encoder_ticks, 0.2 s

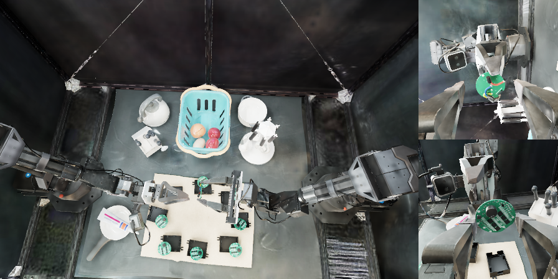R joints 15 5 50 24 -63 -12, -40 -3 222, 11 99 9, 99 -11 -1, 43. L joints -9 -7 59 -2 -50 95, -59 45 229, -15 -99 -1, 4 1 -100, 57. Camera -149 -20 959, 34 1 -94, 4 -100 1
2221,2105,2620,2325,1335,1908,43,1942,1966,2719,2030,1480,3127,57

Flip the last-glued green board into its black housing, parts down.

2228,2117,2628,2325,1329,1911,31,1956,1986,2737,2035,1445,3108,57
